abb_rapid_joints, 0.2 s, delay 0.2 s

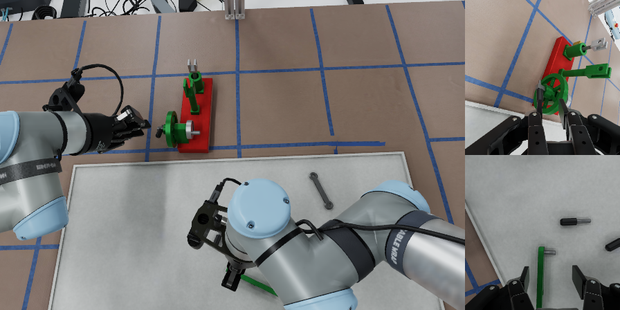R joints 124 -85 127 -132 -83 -31, 255 5 79, -10 10 -99, 91 -41 -13, 60. L joints -77 -98 -133 -14 57 -22, 542 215 138, 47 -45 -76, 31 -73 62, 26. Camera 176 -4 792, 41 2 -91, -2 -100 -4
T_ROB_R: MoveAbsJ [124.2,-85.3,127.4,-131.6,-82.6,-31.5], vmax, fine, tool0;
T_ROB_R: g_MoveTo 60.2;
T_ROB_L: MoveAbsJ [-76.7,-97.8,-132.7,-13.9,56.8,-22.3], vmax, fine, tool0;
T_ROB_L: g_MoveTo 25.5;

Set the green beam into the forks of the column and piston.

T_ROB_R: MoveAbsJ [129.6,-90.0,132.2,-128.8,-92.2,-23.8], vmax, fine, tool0;
T_ROB_R: g_MoveTo 60.3;
T_ROB_L: g_MoveTo 25.3;
